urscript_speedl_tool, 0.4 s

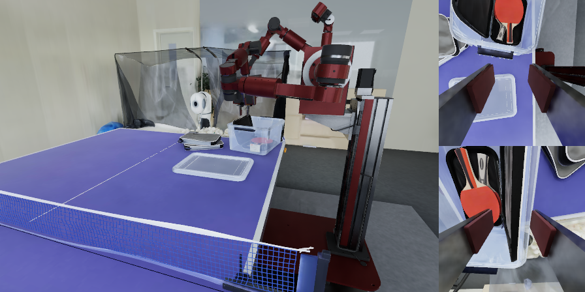R 178 267 1676, 1 100 0, -86 1 51, 47. L 170 148 1342, 20 95 25, 93 -10 -37, 42. Camera 482, 0 29 96, 100 0 0

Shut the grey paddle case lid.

speedl(in_tool([0.002, -0.013, 0.037, -0.01, 0.00, 0.00]), a=5) # right
rq_move(128) # right
speedl(in_tool([0.000, 0.000, 0.000, 0.00, 0.00, 0.00]), a=5) # left
rq_move(143) # left
